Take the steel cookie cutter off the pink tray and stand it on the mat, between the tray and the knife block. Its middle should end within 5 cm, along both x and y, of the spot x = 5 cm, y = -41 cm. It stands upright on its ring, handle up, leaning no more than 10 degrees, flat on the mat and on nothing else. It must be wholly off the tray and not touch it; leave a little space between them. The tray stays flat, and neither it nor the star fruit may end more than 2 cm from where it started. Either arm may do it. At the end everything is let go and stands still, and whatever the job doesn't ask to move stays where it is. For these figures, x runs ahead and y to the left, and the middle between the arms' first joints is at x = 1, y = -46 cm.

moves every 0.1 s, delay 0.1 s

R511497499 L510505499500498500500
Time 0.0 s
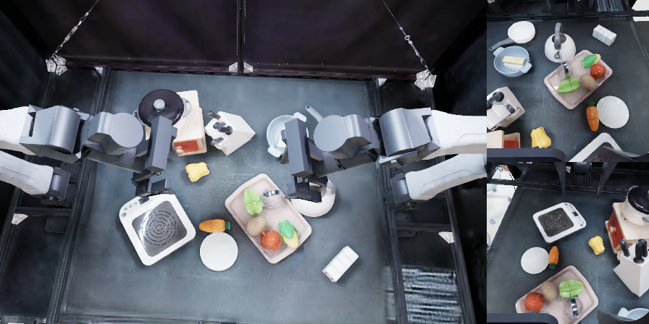C569 R523669307425566497493496600074 L463674310573568495493500400074

R522493499 L520510498500496501500
R533491499 L531518496500494502491
R536492498 L536528495500493505491
R532497497 L534529496500493505500
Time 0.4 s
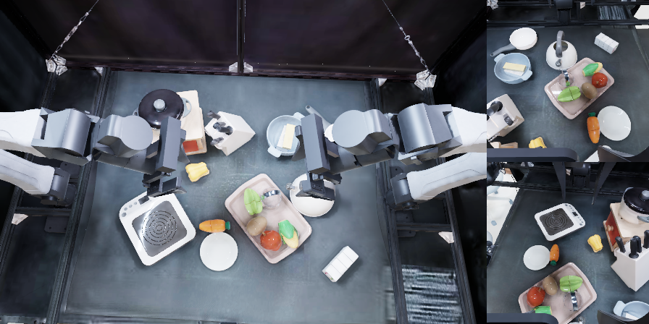C569 R530664308423564497493496600074 L471675310575566497496500400065

R532501497500500497500 L534528497500492505496
R532504498501501496500 L536525497500491504493
R531503499501501496500 L535525497500491503500
R527504499501501496500 L535528497501491504495
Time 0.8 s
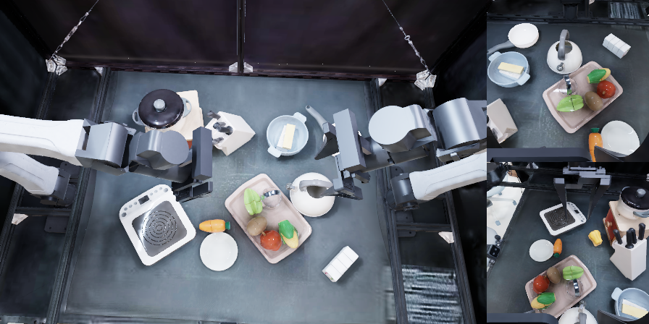C569 R541660307423563496492497600074 L483682309573568501503499400058

R523504500501501496500 L535530497501491504494
R518504499501501497500 L535528497501492503500
R511503500 L533531498500492504496
R505504500 L532530499500492504493
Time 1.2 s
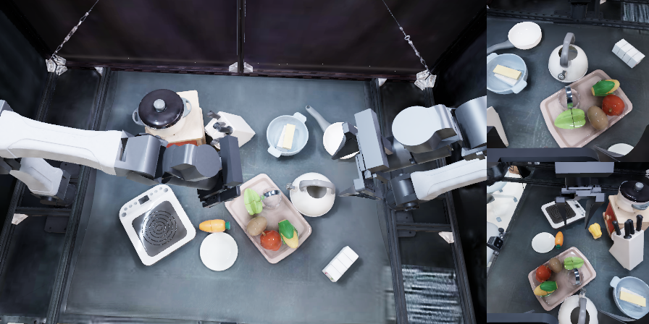C569 R548659307423564496492496600074 L494689308572569507511499401051

R502506501501501497500 L530529499501492503500
R502507500501501497500 L521526499501494503500
R502507500500501497500 L517523499501495503495
R502507500500501497500 L515521499501496503495
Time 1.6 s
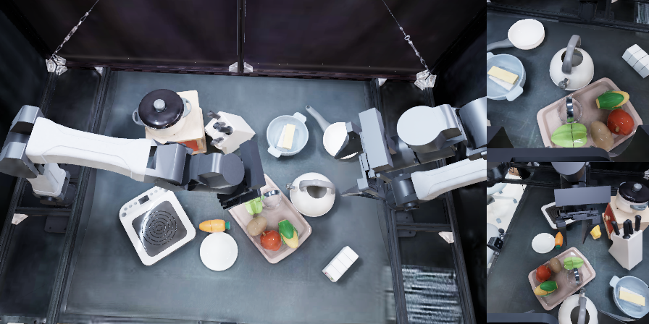C569 R549659307423563496492496600074 L503695308570570512517499401044

R501506501500501497500 L514521499501496503500
R500506500 L511522499501497504500
R500505500 L509522499501497504500
R499504500 L508521499501498503500
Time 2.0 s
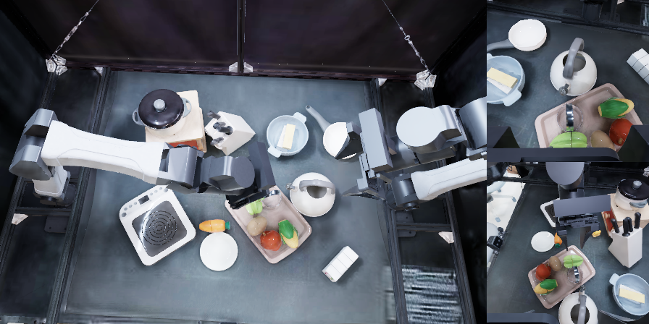C569 R549659307423564497493497600074 L507697309570570514520499402041

R499504500 L507521499501498503500
R499504500 L507521499501498504500
R500503500 L507520499501498504500
R500502500 L504519499501498504500
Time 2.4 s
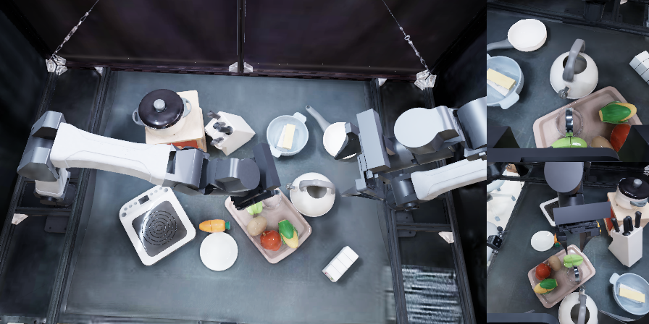C569 R549660307424565497493497600074 L510699309570570515522499402041

R500502500 L501518500501498504500
R500502500 L500517499501499504500
L500517499501499504500
L499517499501499504500
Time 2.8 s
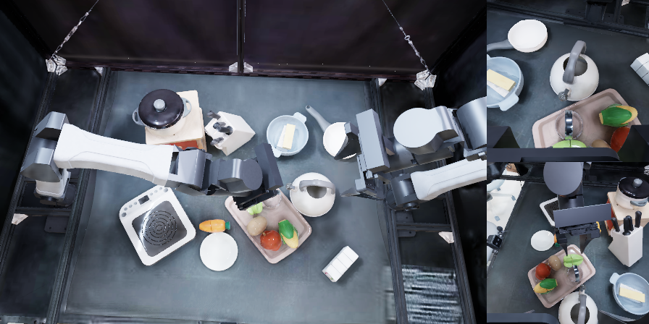C569 R549660307424565497493497600074 L511699309570570515523499403041

L499518499501499504500
L499516499501500504500
L498510499
L498504499
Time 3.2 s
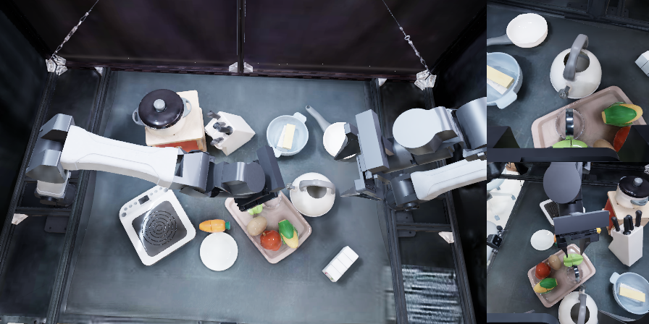C569 R549660307424565497493497600074 L511703309567572516523500403041

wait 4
L505506501
L511511502
L517518503500499500500
L520520504
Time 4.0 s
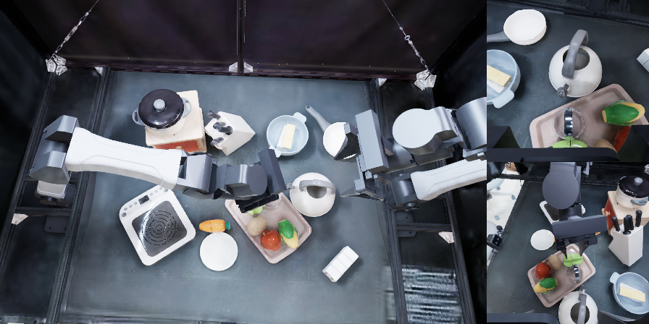C569 R549660307424565497493497600074 L512705308566573516523501403041

L521519506
L522517508
L521513508
L519512509
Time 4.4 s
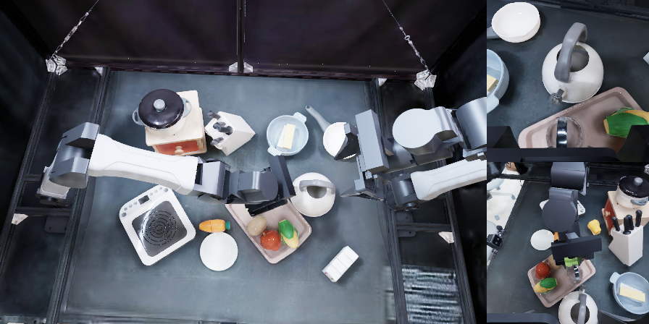C569 R549660307424565497493497600074 L517713308566573517523501403041

L515508509
L512505509
L509501507499500498495
L508500506499500498495
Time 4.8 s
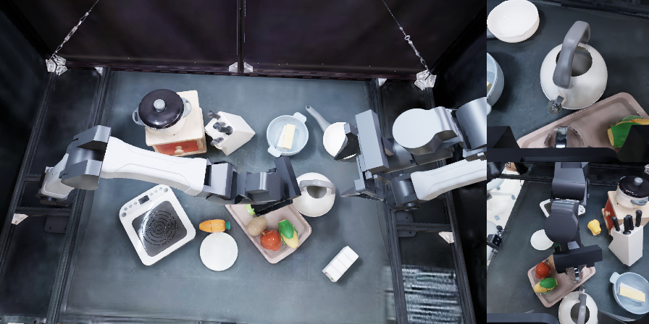C569 R549660307424565497493497600074 L520716309566574517524501403039

L507499505499500498492
L506500505500500498492
L506501505500500499492
L505501505500500499492
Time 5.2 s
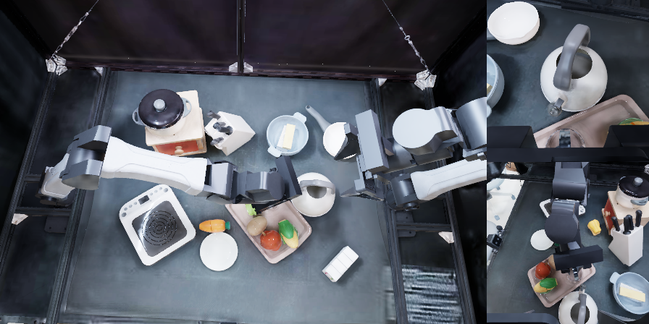C569 R549660307424565497493497600074 L521715309566573517524501403024

L503501505500500499492
L502501503500501500493
L500501501500501500494
L499502499500502501495
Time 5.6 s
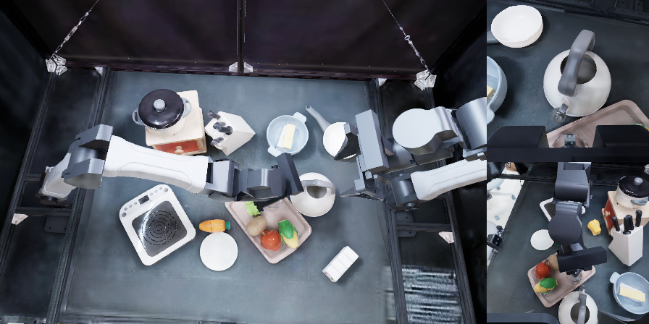C569 R549660307424565497493497600074 L522715311567572518525501403012

L499502499500501501495
L499501499500501501495
L499501499500501501495
L501496500500500500506
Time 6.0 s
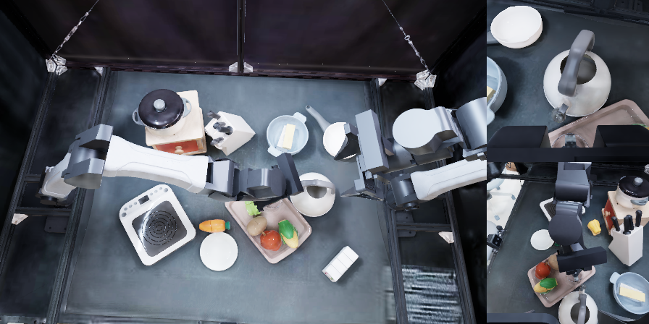C569 R549660307424565497493497600074 L522715311567572518525501403010

L502490500
L503477500
L504465501
L505457501
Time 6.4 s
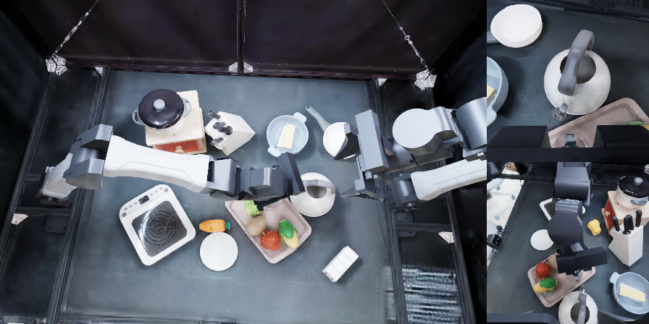C569 R549660307424565497493497600074 L522713311565574518524502403010

L505456501499500497500
L503465501
L503473501
L501487501
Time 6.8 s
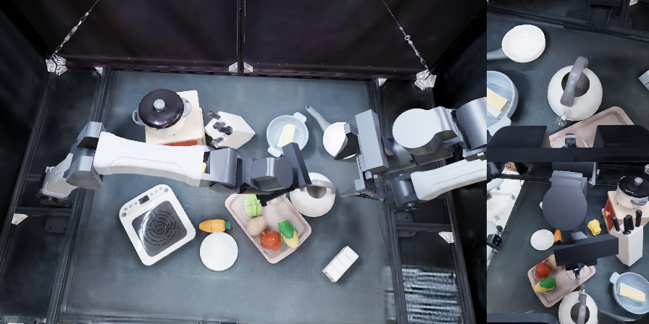C569 R549660307424565497493497600074 L523700311567573517524501403010

L500495501
hold
hold
L500497501
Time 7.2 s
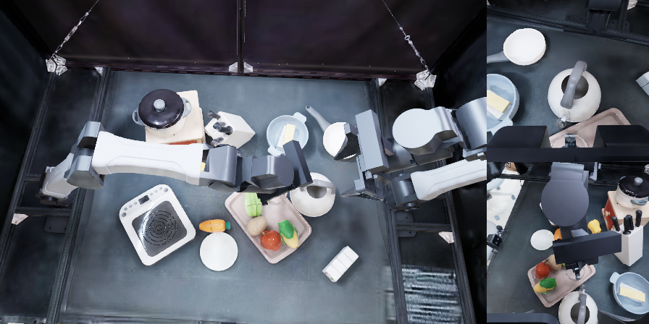C569 R549660307424565497493497600074 L524699311567573517524501403010

L500496501
L500496501
L500497501
L500497500
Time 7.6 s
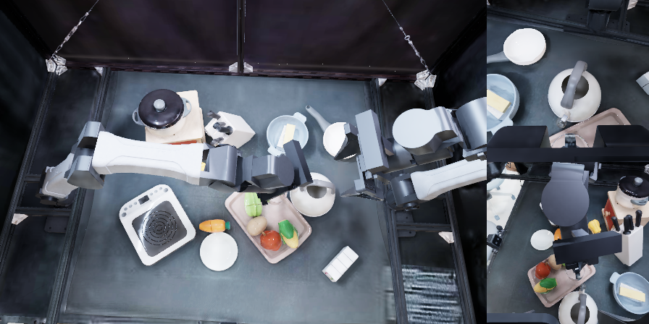C569 R549660307424565497493497600074 L524699311567573517524501403010

L500497500
L500497500
hold
hold
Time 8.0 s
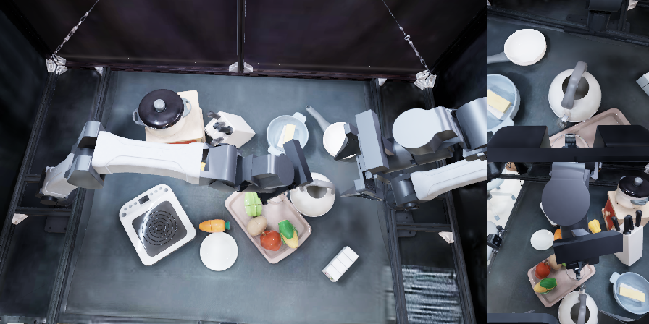C569 R549660307424565497493497600074 L524698311567573517524501403010

L487497502
L475495504
L460494507
L455483509
L454476509500500496500
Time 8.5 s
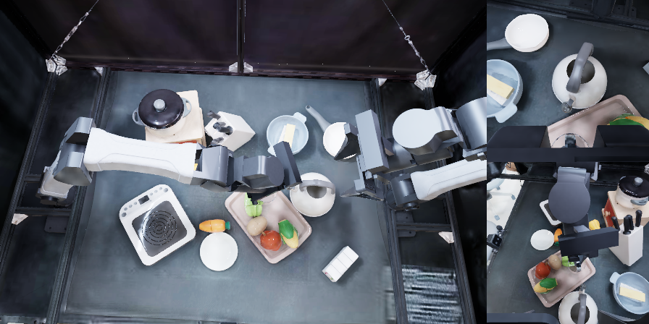C569 R549660307424565497493497600074 L516702312564575517524501403010

L467477506500500496500
L466485506500500497500
L462494506
L452499508
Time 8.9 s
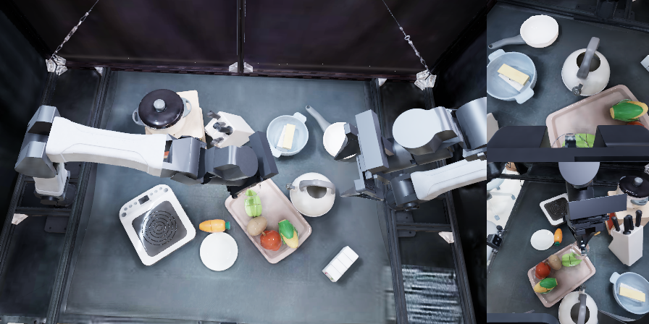C569 R549660307424565497493497600074 L505697314566573517525500403010

L465495506
L468500506
L467509506501502497500
L458519507
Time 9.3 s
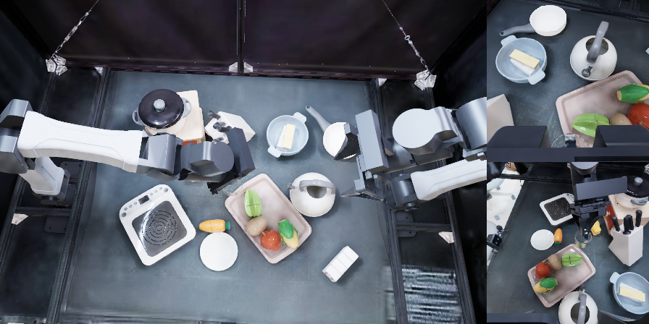C569 R549660307424565497493497600074 L494698317567572518526500403010

L468525505
L480525502
L487524500
L488522501
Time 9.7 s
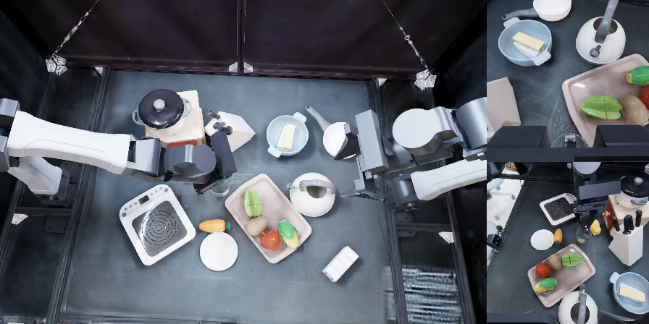C569 R549660307424565497493497600074 L487706318567572517526500403010

L489516501
L491515501
L492515500
L491515500
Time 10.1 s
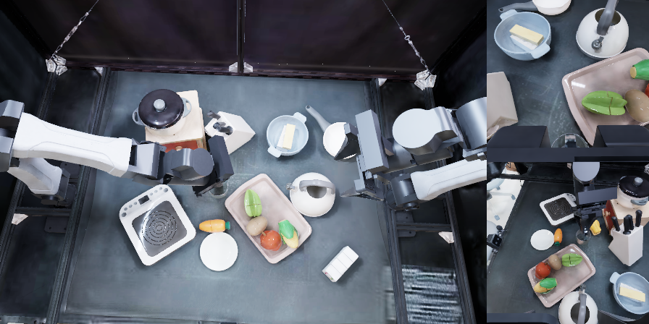C569 R549660307424565497493497600074 L486710318568571517525499403010

L491517500
L491518500501501503500
L491519500501501503500
L491520500501501503500
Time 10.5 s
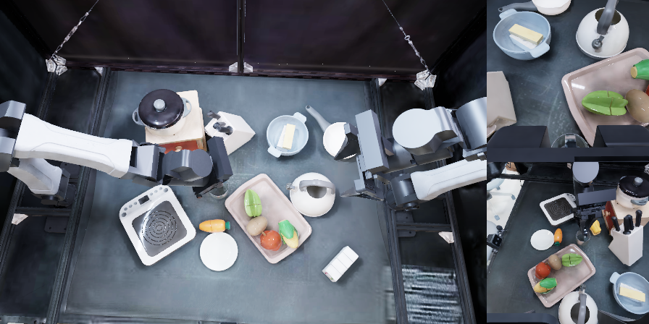C569 R549660307424565497493497600074 L486712318569570517525499403010

L490519500501501504500
L490517500501501504500
L491514500501501504500
L491514500501501504500
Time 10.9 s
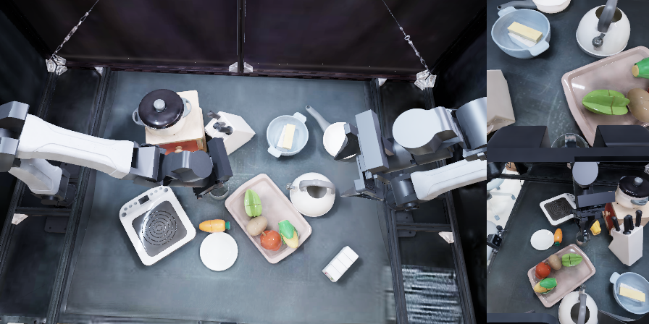C569 R549660307424565497493497600074 L486713318569570517525499403010

L491514500501501503500
L491513500501501503500
L492511500501501503500
L496506500
L498502500
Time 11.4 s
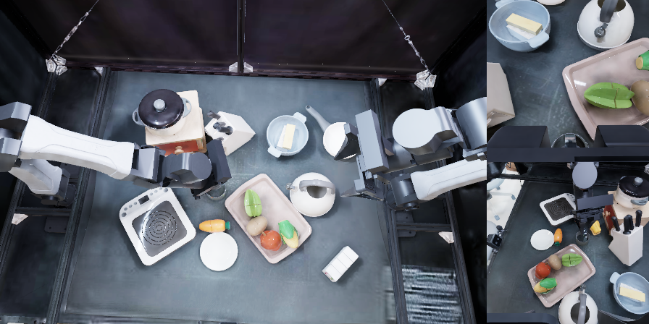C569 R549660307424565497493497600074 L484716318567572517525500403010

L499502500
L499502500
L499502500
L499502500
L499502500
L499502500
L499502500
L499502500
L499502500
L499502500500500500531
L498502500500500501531
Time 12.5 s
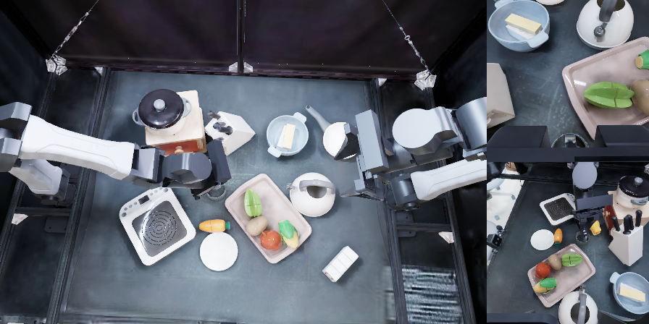C569 R549660307424565497493497600074 L484716318567572517524500403016

L500499500500500500520
L503494500
L503494500
L503494500
L499488499
L496483498
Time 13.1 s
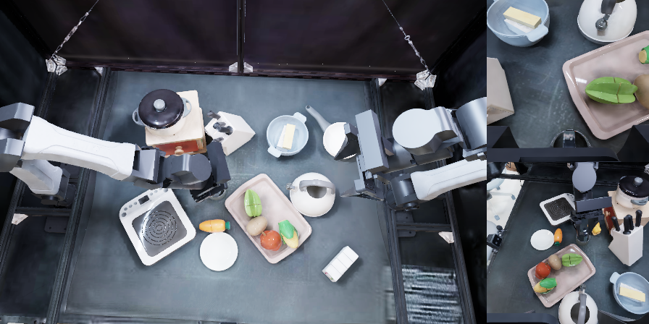C569 R549660307424565497493497600074 L483718318566573517524501403042

L488471496
L483456494499499495500
L481448491499500493500
L479450489499499493500
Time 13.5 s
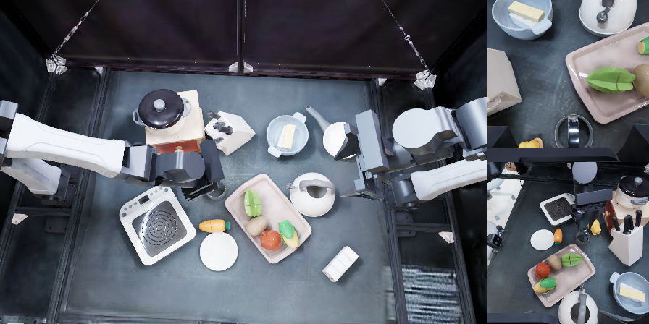C569 R549660307424565497493497600074 L477713318563575517523502403042

L482461491499499495500
L486469494500498496500
L494478497500497496500
L500482498500497495500
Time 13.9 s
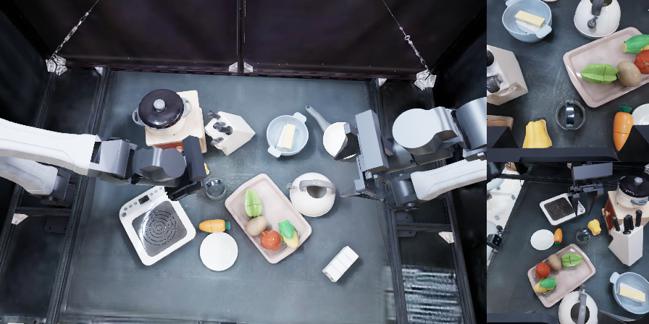C569 R549660307424565497493497600074 L470704315564575515522501402042

L504483499500497494500
L504484499500497495500
L503484499500498495500
L504484499500498495500
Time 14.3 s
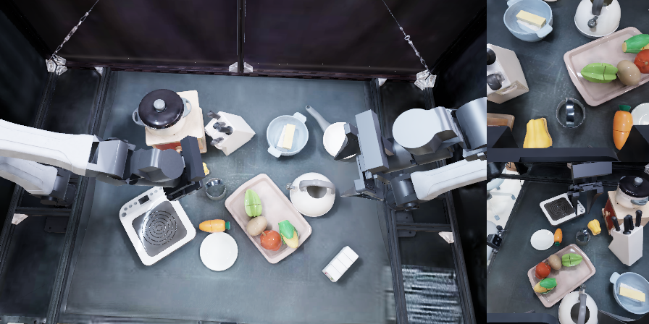C569 R549660307424565497493497600074 L469703315564575516522502403042

L504485500499498495500
L504489500499498496500
L502494500
L501498500
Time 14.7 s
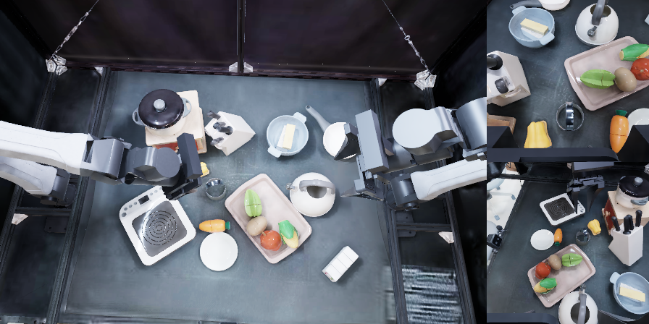C569 R549660307424565497493497600074 L470700315567573517524500403042

hold
hold
hold
hold
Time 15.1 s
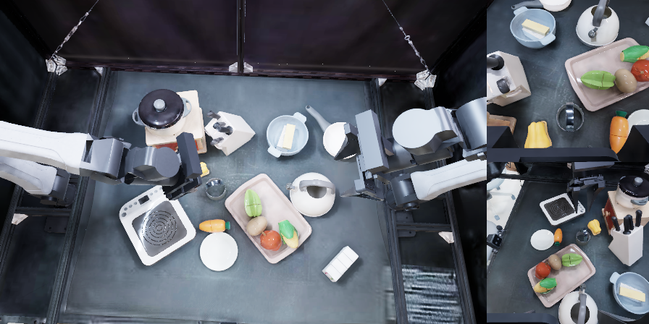C569 R549660307424565497493497600074 L470700315567572517525500403042

hold
hold
hold
hold
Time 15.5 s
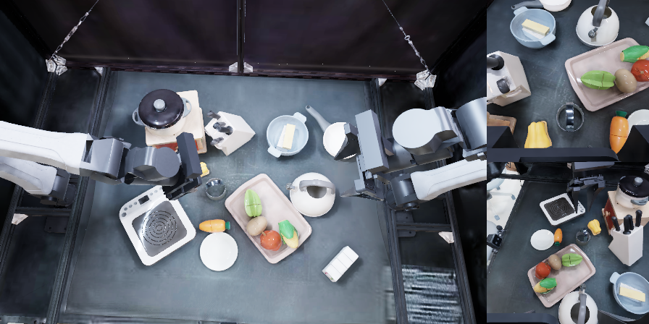C569 R549660307424565497493497600074 L470700315567572517525500403042

hold
hold
hold
hold
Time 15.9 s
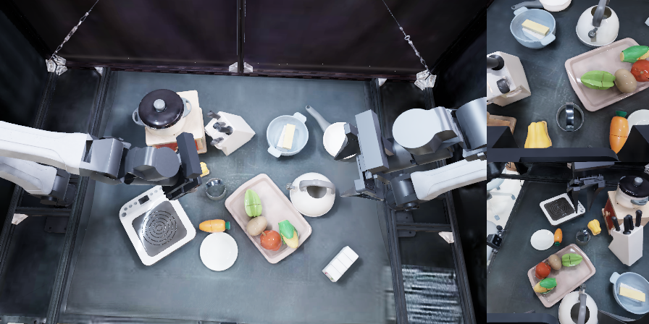C569 R549660307424565497493497600074 L470700315567572517525500403042

done
